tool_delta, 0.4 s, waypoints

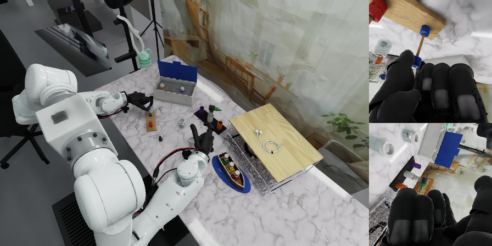R 58 736 521, -38 -21 90, -80 -41 -44, 57, tips -15 -110 196, 7 -171 202, 11 -119 114, 15 -111 103, 21 -115 96. L -205 876 768, 59 76 -27, 42 0 91, 15, tips -22 143 198, -17 156 197, -11 118 119, -7 114 105, 2 117 92. Camera 964, 0 80 60, 100 0 0

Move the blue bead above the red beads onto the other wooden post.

R501500501500501499503t500500500i500500500r500500500 L509499509500500500485t500500500l500500500
